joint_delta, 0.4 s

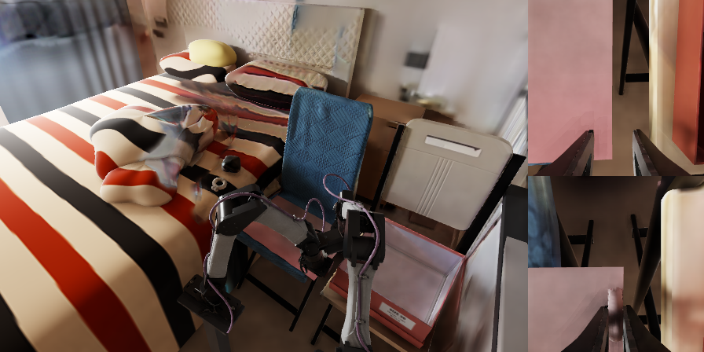R joints 22 134 101 -39 11 29, 488 -67 22, 34 -7 -94, -16 -99 1, 8. L joints -49 104 60 -28 -11 -39, 271 -36 48, 34 -11 -93, -15 -99 6, 25. Camera -329 -175 911, 68 42 -60, 52 -85 0

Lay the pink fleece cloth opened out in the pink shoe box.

R500500500500500500492 L500526481526501500501
